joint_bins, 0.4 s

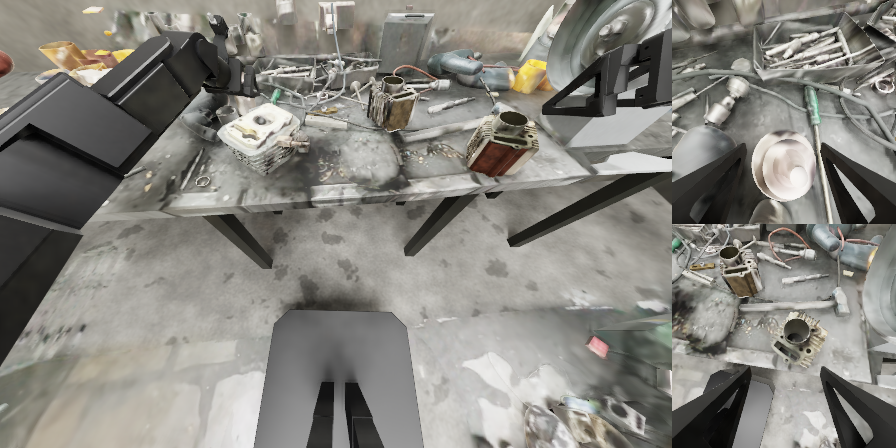R joints -73 77 59 -124 -87 -31 67, 520 -327 181, 62 17 -77, 26 -97 0, 79. L joints 65 -35 -54 62 61 9 -54, 799 298 60, 70 -12 -71, -17 -99 0, 83. Torso joints 100. Base. Camera 215 24 333, 50 1 -87, 2 -100 1

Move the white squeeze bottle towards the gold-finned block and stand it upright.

128 128 128 128 128 128 128 203 128 128 128 128 128 128 128 207 128 128 128 128
